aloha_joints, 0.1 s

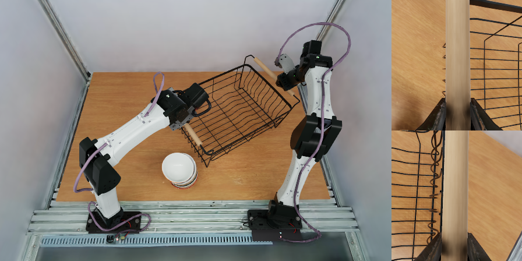R joints -12 122 127 -68 -17 -41, 508 -364 208, 48 20 -85, 52 -85 10, 19. L joints -47 104 105 -70 -27 -78, 332 52 228, 54 7 -84, 49 -83 25, 19. Camera -151 2 941, 51 -1 -86, -1 -100 1
[-0.826, 1.819, 1.836, -1.225, -0.463, -1.357, 0.21, -0.206, 2.133, 2.217, -1.180, -0.301, -0.720, 0.21]

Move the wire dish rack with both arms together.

[-0.841, 1.860, 1.914, -1.187, -0.393, -1.239, 0.00, -0.302, 1.937, 2.010, -1.117, -0.258, -0.704, 0.00]
